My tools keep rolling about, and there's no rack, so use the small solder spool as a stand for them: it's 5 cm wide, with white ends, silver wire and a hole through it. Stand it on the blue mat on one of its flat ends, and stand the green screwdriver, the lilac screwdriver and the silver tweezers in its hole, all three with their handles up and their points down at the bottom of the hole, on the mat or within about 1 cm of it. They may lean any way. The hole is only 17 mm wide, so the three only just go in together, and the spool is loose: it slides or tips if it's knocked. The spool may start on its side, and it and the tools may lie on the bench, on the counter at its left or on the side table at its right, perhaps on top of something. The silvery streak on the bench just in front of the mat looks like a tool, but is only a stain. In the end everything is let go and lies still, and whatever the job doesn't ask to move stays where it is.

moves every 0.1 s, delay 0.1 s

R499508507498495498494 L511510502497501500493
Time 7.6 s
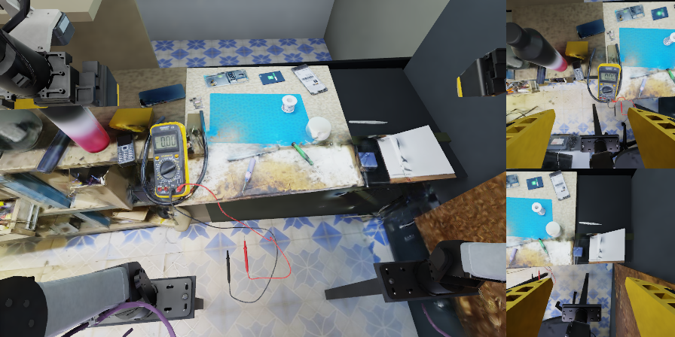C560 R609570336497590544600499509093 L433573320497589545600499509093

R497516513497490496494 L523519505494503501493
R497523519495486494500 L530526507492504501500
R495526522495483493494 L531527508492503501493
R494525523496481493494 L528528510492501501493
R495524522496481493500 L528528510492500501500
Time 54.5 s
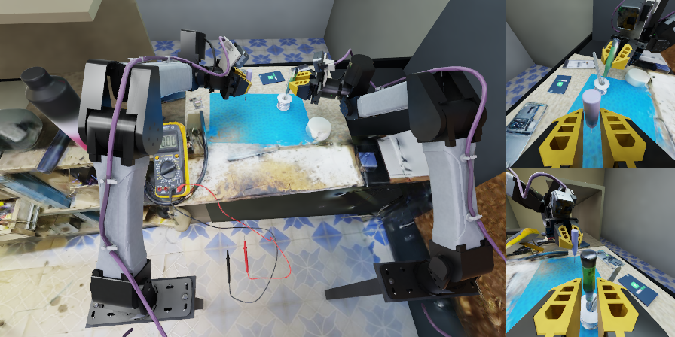C560 R531618398403504524524497597015 L504621395584539538543497410016

R500507500
R500509500
R500509500498500499500
R499507500
R499508500
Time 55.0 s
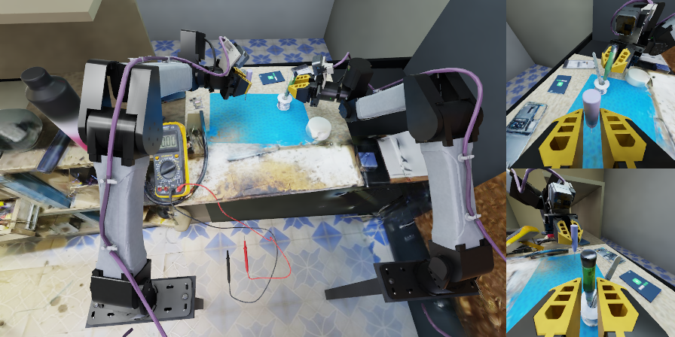C560 R531621398403505524524499597015 L504621395584539538543497410016

R500509500
R500508500
R499509500499500499500
R499508501
R499506501
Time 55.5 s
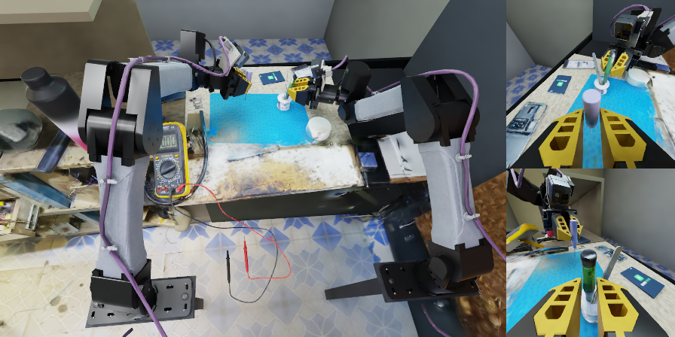C560 R531623398403505524524500597015 L504620395584539538543497410016

R499509501499500499500
R499512500
R500512500
R500515499497500499500
R500518499496500499500
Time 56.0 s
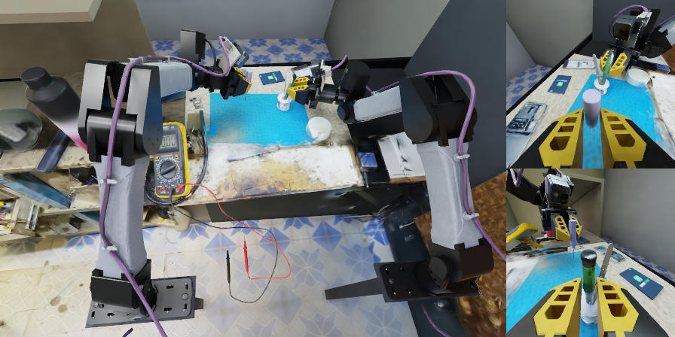C560 R531623399403505524524499597015 L504620395584539538543497410016

R500518499496500499500
R500521499495500498500
R500500500500500500500
hold
hold
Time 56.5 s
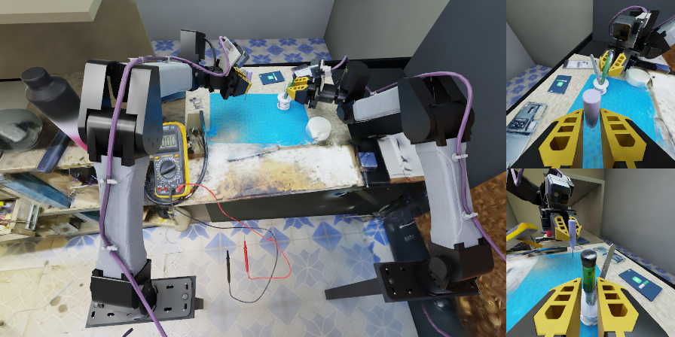C560 R531623399403504524524498597015 L504620395584539538543497410016

hold
R500501500500500500514
R500501500500500500506
hold
hold
hold
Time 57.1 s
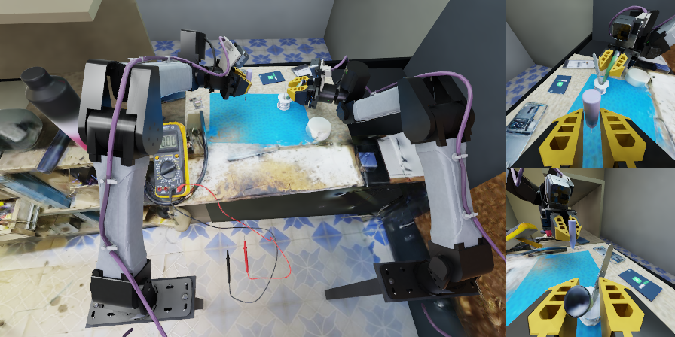C560 R531623399403504524524498597021 L504620395584539538543497410016

hold
hold
R500501500500500500511 L514494500504499493500
R500501500500500500511 L527487499508498487500
R500501500500500500506 L527487499508498487500
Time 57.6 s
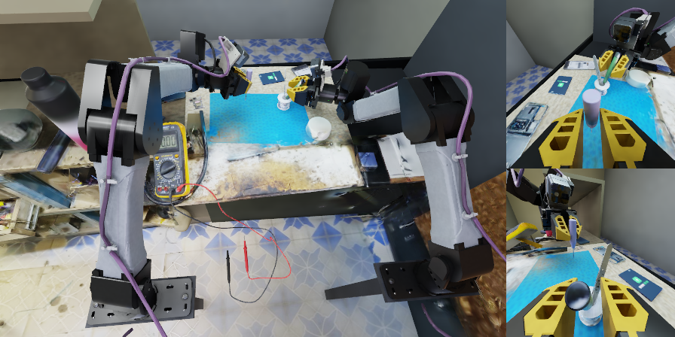C560 R531623399403504524524498597031 L505621395584536540544497410016

R509499498499502500500 L536478500511498483500
R517497496497503499500 L539469504514496480500
R516497495497503499500 L529475504512495483500
R529493494496505498500 L529483507510495484500
R539483496497507497500 L529493510509495485500
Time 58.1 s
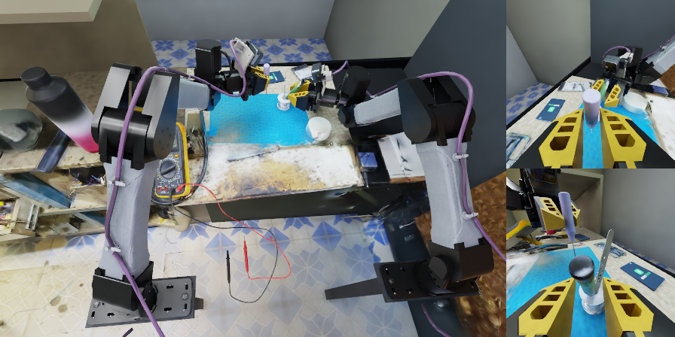C560 R534628398404506526526503597031 L520610394589513543544500410016

R532477496499506497500 L520505510505495489500
R533470504501507494500 L515515511502496493500
R532470508500507491500 L508515512501496496500
R534475508498508489500 L505511514502496498500
R530477511496508489500 L503513512502496499500
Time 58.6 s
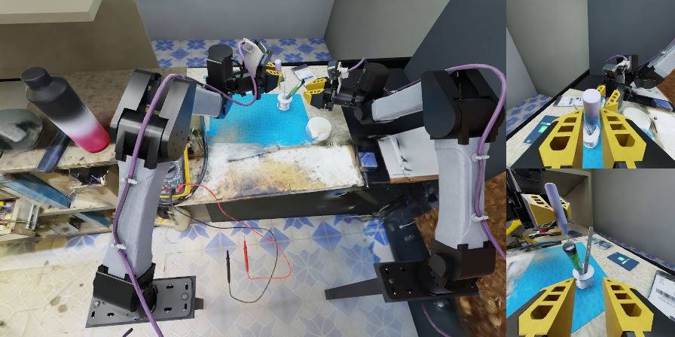C560 R547624401407513535536503593031 L526608395590502543543501410016

R524479512496507490500 L503516509500496499500
R515478512497505491500 L502519508499496500500
R510475510498504493500 L502520507499497500500
R509472508499503494500 L502520507499497500500
R510470506501503495500 L502520507499497500500
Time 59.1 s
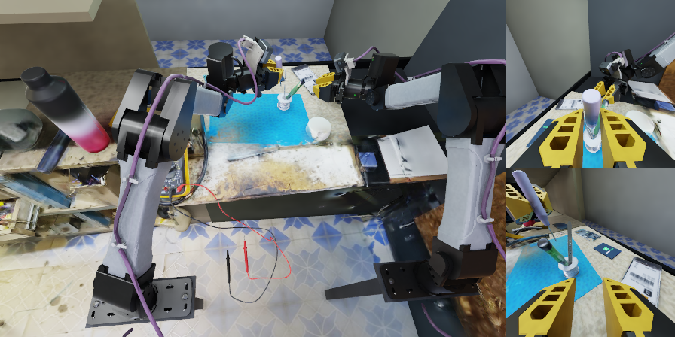C560 R553625406412525541544505590031 L526608396590501544544502410016

R510468505502503496500 L502519507499497500500
R510467505502502496500 L502518507499497500500
R509465506502502497500 L502517507499497500500
R508465506503502497500 L502518507499497500500
R507468502503501498500 L502518507499497500500
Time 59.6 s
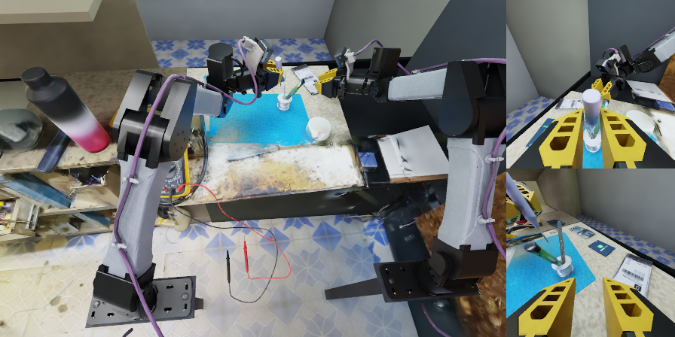C560 R556623410415530544547505588031 L527608396590501544544502410016

R505470499503500498500 L502518507499497500500
R504469499504500499500 L502518507499497500500
R504468499504499499500 L502518507499497500500
R504467499505499500500 L502517505498497500500
R504467499505499500500 L501510503
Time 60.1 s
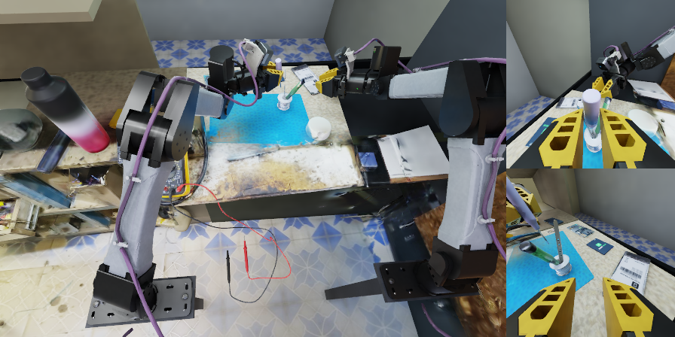C560 R556624410416532544548506588031 L527612397589502545545501411016

R503467499505499500500 L500501502
R503467499505499500500 L500497502
R503467498505499500500 L499497501
R504467499505499500500 L500497501
R504467499505499500500 L500497501
R503467498505499500500 L500498501
R503467499505499500500 L500498501
R503467499505499500500 L500498501
R503467499505499500500 L500498501
R503467499505499500500 L500498501
R503467499505499500500 L500498501
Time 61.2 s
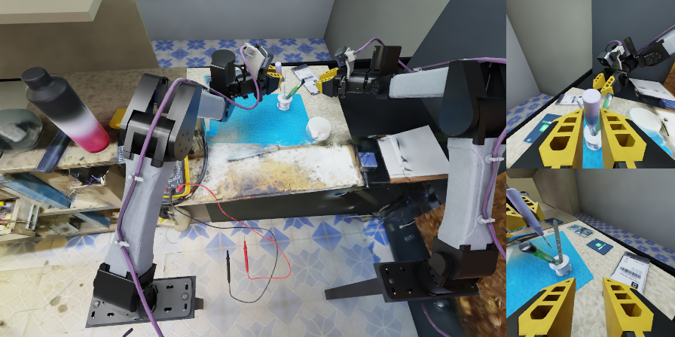C560 R556624410416532544548506588031 L527613397589502546546500411016

R503469499505499500500
R502475499504499500500
R500487498
R499499497
R499503496
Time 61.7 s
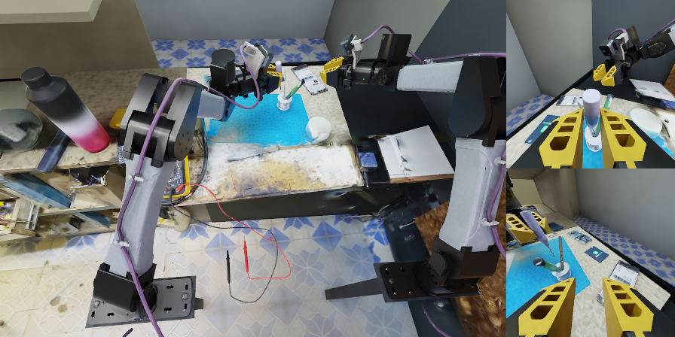C560 R557615410416530546548501588031 L527612398589502546546501411016

R499503497
R499502497
R499502497
R499502497
R499502497 L502503499501499501500
R499501497 L505505498502498501500
R499502497 L507507497503498502500
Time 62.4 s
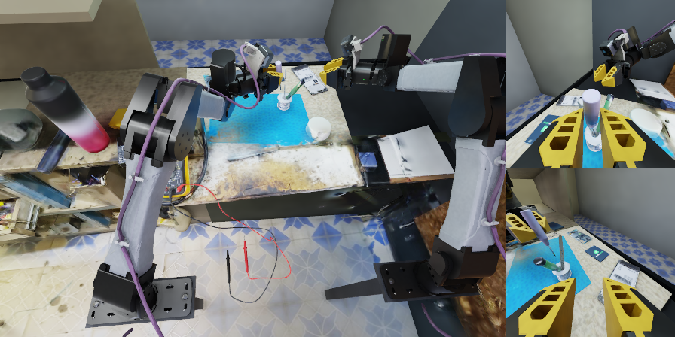C560 R557615410416530545548501588031 L527612398588502547547501412016

R499502497 L507510496504498502500
R499502497 L506513496504497503500
R499502497 L504514497504497504500
R499502497 L501514497502497504500
R499502497 L500515497501498503500
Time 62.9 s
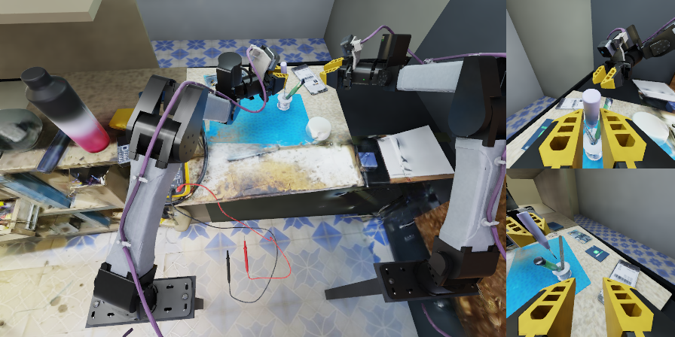C560 R557615410416530545548501588031 L531612398587500549549505413016

R499502497 L499516498500499503500
R499502497 L500517498
R499502498 L501517498
R499502498 L500513498
R499502498 L500509498
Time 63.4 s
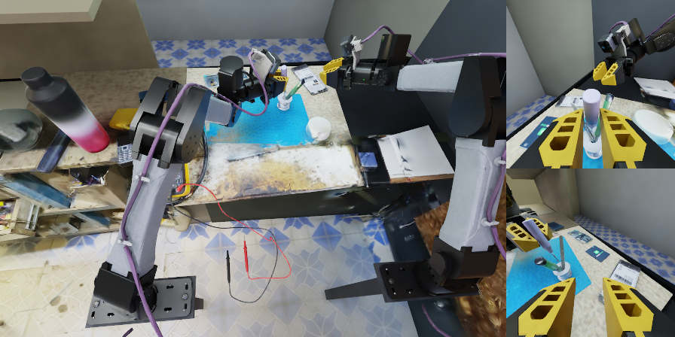C560 R557615410416530545547501588031 L531616398587501550550505413016

R499502499 L499505498
R499502499 L499504498
R499502499 L499504498
R500502499 L499504498
R499502499 L499504498
R499502499 L499504498
R500502499 L499504498
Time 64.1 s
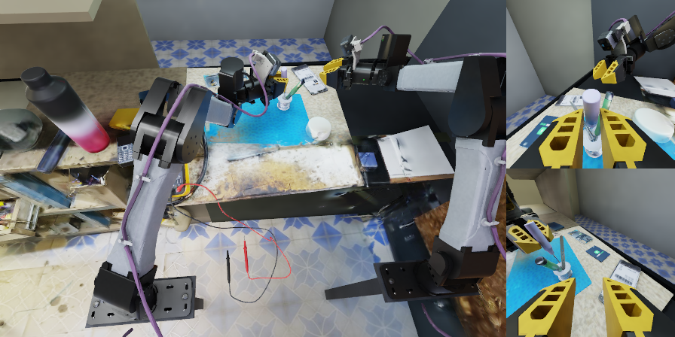C560 R557615410416530545547501588031 L531616398587502550549506413016

R499502499 L499504498
R500502499 L500503498
R500502499
R500502499
R500502499
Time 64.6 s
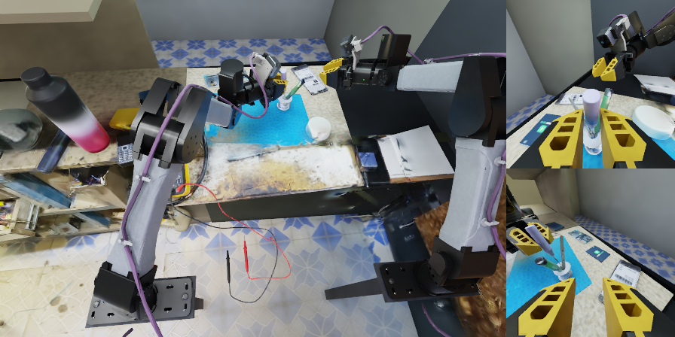C560 R557616410416530545547502588031 L531618397587503550549507413016

R500502499
hold
R500502499
hold
hold
R500502499
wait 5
L499500501
L500502502
L500503502
L499505502
L500507502499500500500
L500510502
L500513502
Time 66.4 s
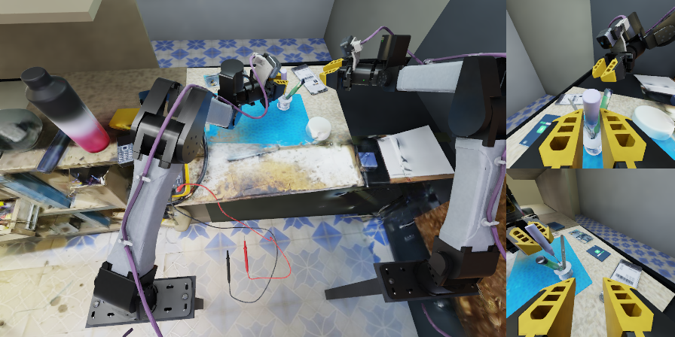C560 R557616409416530544547502588031 L531618397587502550549507413016

L500516502498500501500
L500518502497500501500
L500519503497500501500
L500516503
L501517503
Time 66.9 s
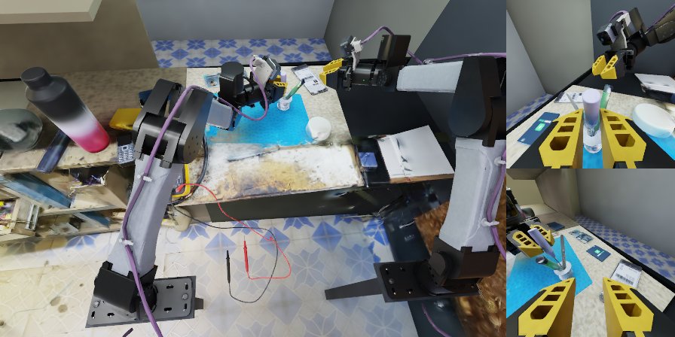C560 R557616409416530544547502588031 L531621397587503550549506413016

L501516503498500501500
L501513503
L501512504
L501513504498500500500
L501513504
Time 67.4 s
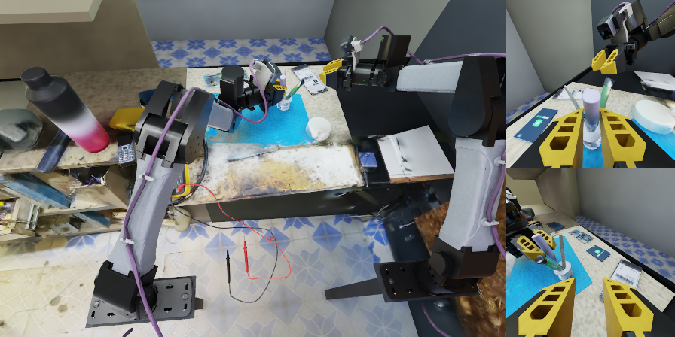C560 R557616409416530544547502588031 L531623397587505550549505413016

L502514504
L502513504
L502511504
L502512504498500501500
L502513504
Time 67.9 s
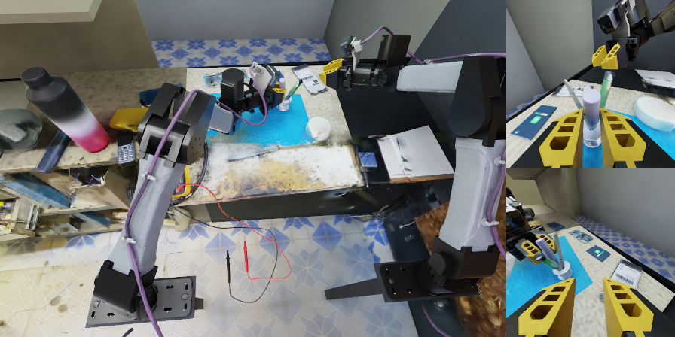C560 R557616409416530544547502588031 L531626397586505550550505413016

L502513504
L502515504
L502517503497501501500
L502516503497501501500
L502516503497501501500
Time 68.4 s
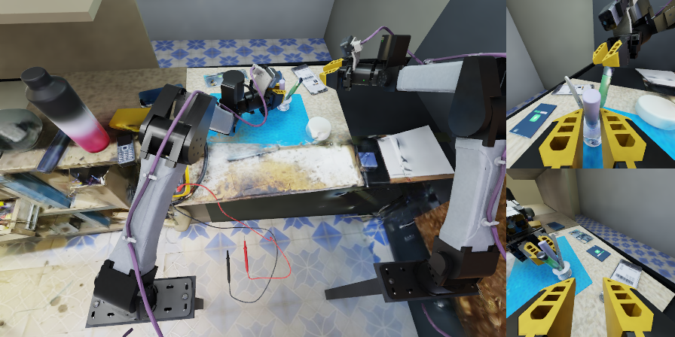C560 R557616409416530544547502588032 L531628398586506550550504414016

L502516503497501501500
L502514503
L502516503497501501500
L502519503496501501500
L502519502496501501500
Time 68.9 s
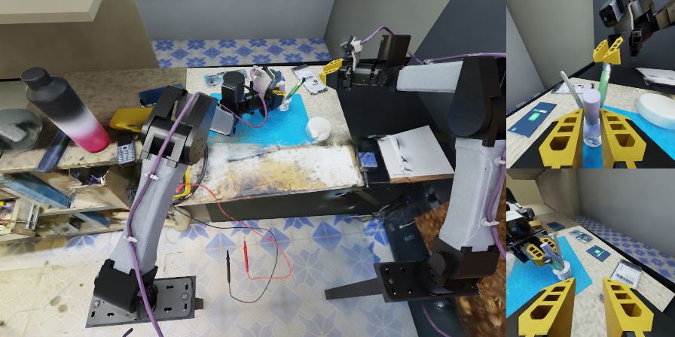C560 R557616409416530544547502588032 L531629398586505550550504414016

L502522502496501501500
L501525501495501502500
L501525501495501502500
L501525500494501502500
L501525500494501502500
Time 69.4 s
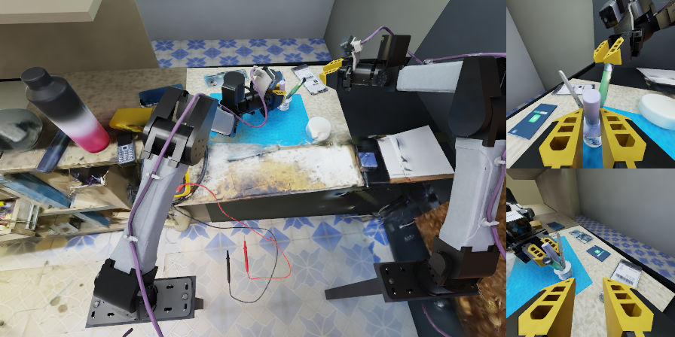C560 R557616409416530544547502588032 L532629399586504550550505414016

L501525500494501502500
L501525500493501502500
L501525500493501502500
L501525500493501502500
L501525500493501502500
L501525500493501502500
L501525500493501502500
L500525499493500502500
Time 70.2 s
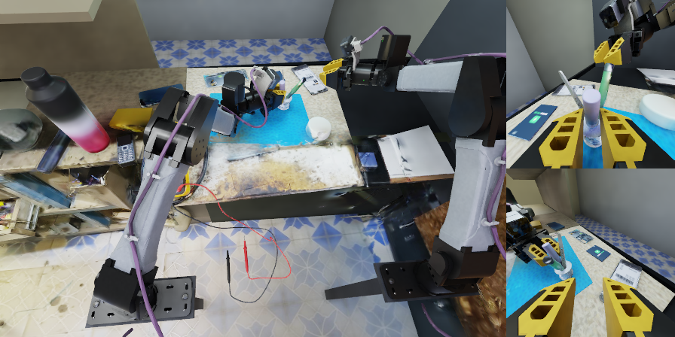C560 R557616409416530544547502588032 L532629399586503550550506414016

L500500500500500500500
hold
hold
hold
L500501500500500500514
L500501500500500500506
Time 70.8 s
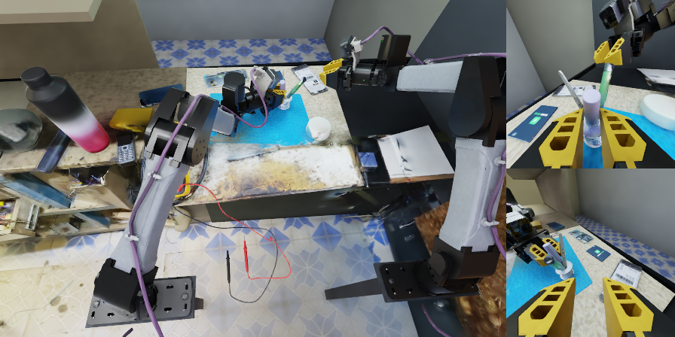C560 R557616409416530544547502588032 L532629399586503550550507414020

hold
hold
hold
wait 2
L499499499500500500505
L498499498499500500505
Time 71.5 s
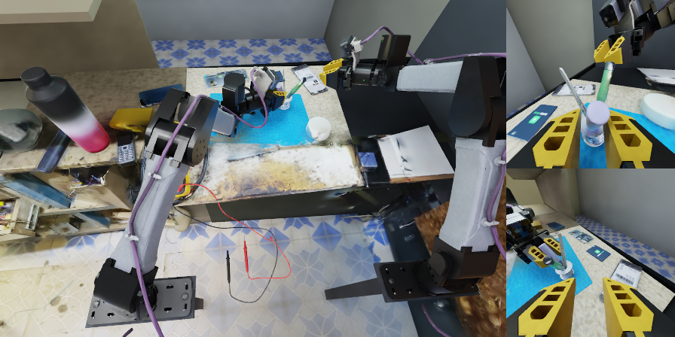C560 R557616409416530544547502588032 L532630399586503550550506414024

L491498495498499501509
L485497491496498501507
L477488488496497501500
L475467489499496500500
L472447491503496499500
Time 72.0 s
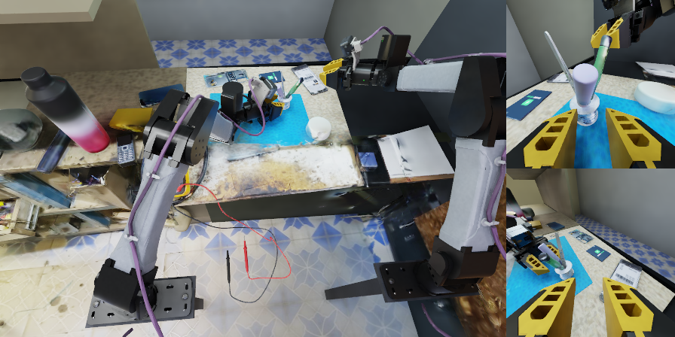C560 R557616409416530544547502588032 L529637393586511550551500414033

L471433495507495498500
L471425496509495497506
L472424495510495497506
L473427493510495497506
L473430491510495497500
